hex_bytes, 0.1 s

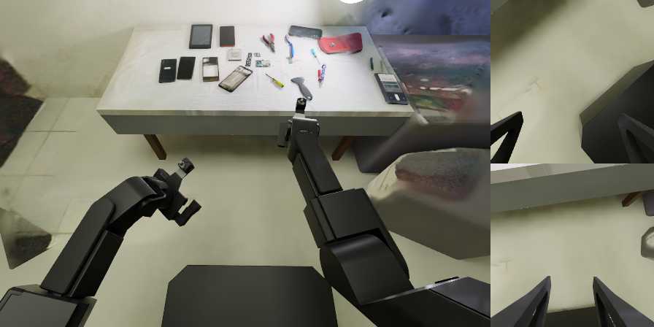R 155 568 418, 8 88 46, 99 0 -16, 45. L -161 565 225, 31 88 35, 74 1 -68, 99. Base. Camera 644, 1 86 50, 100 -1 0

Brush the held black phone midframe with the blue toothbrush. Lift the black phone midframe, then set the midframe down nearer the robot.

8008008008008008008DB80080080080080080002883C7EB806
